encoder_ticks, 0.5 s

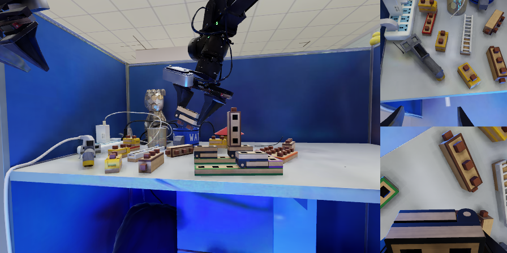R joints 32 119 109 -63 -15 -108, 380 -20 132, 7 38 -92, 61 72 34, 63. L joints 0 48 49 -39 11 10, 280 276 230, 76 -19 -62, -24 -97 -1, 45. Camera -54 -23 124, 100 1 -4, 1 -100 -1
2410,3397,3294,1326,1874,816,63,2047,2589,2607,1607,2171,2163,45

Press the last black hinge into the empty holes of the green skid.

2433,3404,3263,1291,1953,665,50,2022,2543,2566,1583,2134,2139,46
